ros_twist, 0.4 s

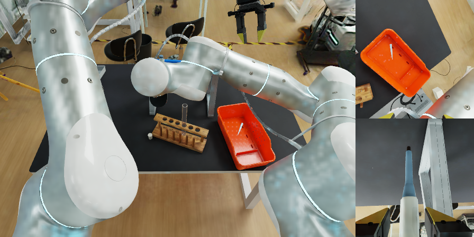R 770 74 193, 71 -4 -71, 6 100 0, 36. L 700 -226 451, -42 -22 -88, -48 -77 42, 41. Camera 60 27 839, 63 -2 -77, -2 -100 1

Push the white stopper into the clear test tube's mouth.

right_twist: {linear: {x: -0.151, y: 0.053, z: 0.113}, angular: {x: 0.06, y: 0.48, z: -0.22}}
right_gripper: {position: 0.037}
left_twist: {linear: {x: 0.000, y: 0.000, z: 0.000}, angular: {x: 0.00, y: 0.00, z: 0.00}}
left_gripper: {position: 0.043}
